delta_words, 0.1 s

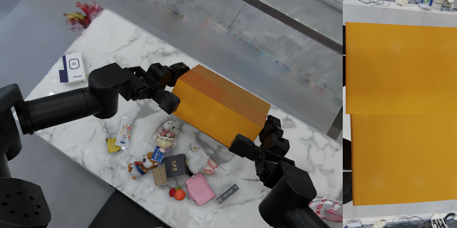R 309 949 252, 16 64 75, 37 -74 56, 2. L 42 951 425, 63 65 43, -37 74 -56, 2. Camera 1122, 0 96 28, 100 0 0

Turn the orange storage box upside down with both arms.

R left 12 down 6 away 1 tipaway 8 ccw 1 tipright 4 close 1 L right 6 down 4 near 7 tipaway 7 cw 1 tipright 6 close 1
